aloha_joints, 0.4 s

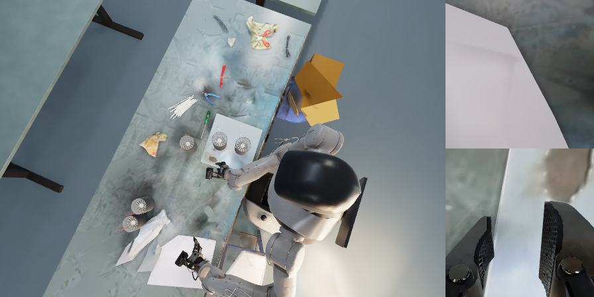R joints -70 -97 42 -76 -111 31 73, 397 8 17, 54 -16 -83, 27 -90 35, 29. L joints 119 -43 -116 -98 39 -21 -26, 374 504 149, 75 -13 -65, -17 -98 0, 120. Camera 319 90 1424, 7 -14 -99, -92 -39 -1
[2.072, -0.745, -2.019, -1.719, 0.687, -0.372, -0.462, 0.99, -1.229, -1.691, 0.731, -1.325, -1.936, 0.548, 1.280, 0.24]

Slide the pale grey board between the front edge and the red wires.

[2.072, -0.745, -2.019, -1.719, 0.687, -0.372, -0.462, 1.00, -1.231, -1.672, 0.745, -1.327, -1.943, 0.555, 1.293, 0.21]
